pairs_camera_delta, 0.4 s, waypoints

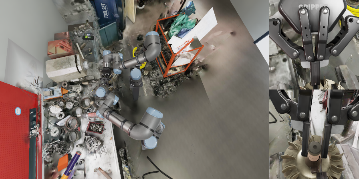R -292 -80 1339, -6 92 38, -99 -1 -13, 2. L -280 -59 1299, -2 -27 96, 100 7 4, 18. Camera 2312, 0 -32 -95

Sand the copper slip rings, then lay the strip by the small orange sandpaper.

R: position x=+2 y=-25 z=+15 rotation rx=+0.0 ry=+0.2 rz=-0.1 grip=-2 | L: position x=-3 y=+2 z=-1 rotation rx=-0.1 ry=-0.2 rz=-0.1 grip=-17
